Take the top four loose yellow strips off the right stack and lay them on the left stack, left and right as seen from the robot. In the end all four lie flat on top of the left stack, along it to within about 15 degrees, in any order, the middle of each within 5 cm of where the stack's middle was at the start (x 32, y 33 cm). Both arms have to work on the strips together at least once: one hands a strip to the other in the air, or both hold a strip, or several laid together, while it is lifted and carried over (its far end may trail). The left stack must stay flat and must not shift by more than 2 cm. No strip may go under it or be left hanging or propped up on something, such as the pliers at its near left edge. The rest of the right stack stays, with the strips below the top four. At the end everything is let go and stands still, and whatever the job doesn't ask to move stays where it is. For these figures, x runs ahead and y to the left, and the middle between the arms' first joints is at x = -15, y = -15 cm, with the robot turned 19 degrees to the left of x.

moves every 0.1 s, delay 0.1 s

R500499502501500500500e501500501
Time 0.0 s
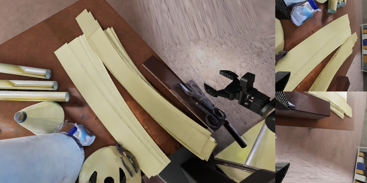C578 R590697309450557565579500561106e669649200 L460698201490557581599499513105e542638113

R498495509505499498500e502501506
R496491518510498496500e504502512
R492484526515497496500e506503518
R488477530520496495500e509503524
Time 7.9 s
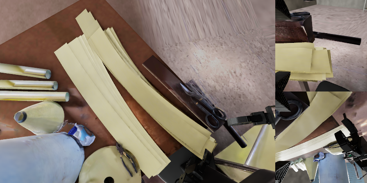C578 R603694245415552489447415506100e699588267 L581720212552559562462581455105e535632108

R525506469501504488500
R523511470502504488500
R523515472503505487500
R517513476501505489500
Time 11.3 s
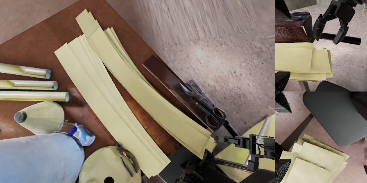C578 R616744227451586511414450508096e701624237 L581720212552559562462581455105e535632108

R500507500
R500505500
R500505500
R499507499
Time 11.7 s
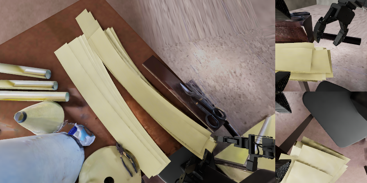C578 R616746227451586511414450508096e700625236 L581720212552559562462581455105e535632108

R499506499
R500505499
R500505499
R500504499
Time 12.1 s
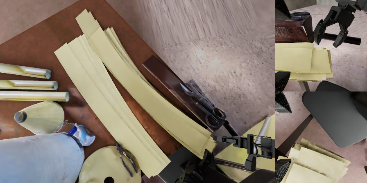C578 R616748227451586511414450508096e699627235 L581720212552559562462581455105e535632108

R499503499
R500504499
R500504499
R500504499
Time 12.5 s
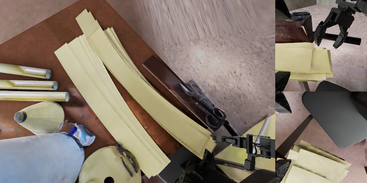C578 R616750227450586511414449508096e699627235 L581720212552559562462581455105e535632108

R500500500
R500500500
hold
hold
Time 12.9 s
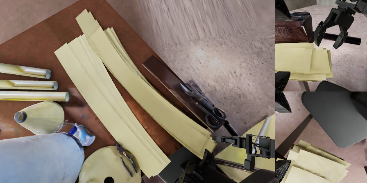C578 R616750227450586511414449508097e699628234 L581720212552559562462581455105e535632108

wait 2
R500501500
R498502498
R496502495
R494502492
R493501490
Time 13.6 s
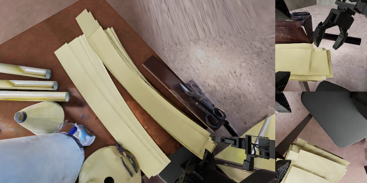C578 R614750226450586511414449508098e698629233 L581720212552559562462581455105e535632108

R493501488
R493501488
R493501487
R493501488
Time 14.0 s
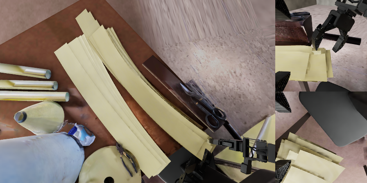C578 R611750223450586511414449508098e697631231 L581720212552559562462581455105e535632108

R493501487
R494501488
R497501491
R498501492
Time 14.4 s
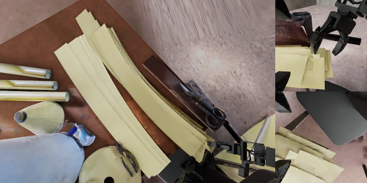C578 R607750219450586511414449508097e695633228 L581720212552559562462581455105e535632108

R498501492
R497501491
R499501492
R499501492
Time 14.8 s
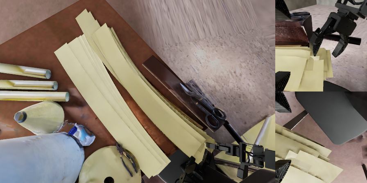C578 R605750217450586511414449508097e694634227 L581720212552559562462581455105e535632108

R498501492
R498501492
R501501495
R502501497
